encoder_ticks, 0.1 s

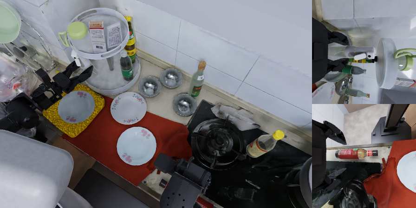R joints -64 -70 89 -143 36 75 97, 295 -315 91, -4 -19 -98, 100 -1 -4, 92. L joints 15 40 -1 -99 41 -11 -4, 536 358 124, 98 -18 -3, -17 -98 5, 48. Camera 175 -227 974, 37 22 -90, 52 -86 0
1324,1252,3066,426,2460,2901,3155,92,2220,2499,2035,923,2515,1922,2007,48

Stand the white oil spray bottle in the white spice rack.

1324,1252,3066,426,2460,2901,3155,92,2213,2518,2028,913,2514,1966,2022,3
